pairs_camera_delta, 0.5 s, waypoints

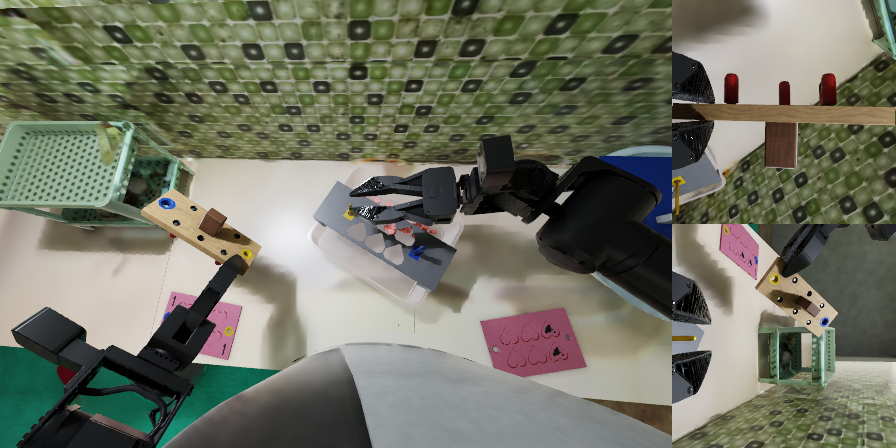R 36 -40 455, -95 3 31, 5 -97 25, 23. L -175 68 434, 19 -58 79, 60 -57 -56, 14. Camera 607, -6 -26 -96

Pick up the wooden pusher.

R: position x=+0 y=+0 z=+0 grip=+1 | L: position x=+63 y=-65 z=+15 rotation rx=+33.4 ry=-7.3 rz=+48.2 grip=-14
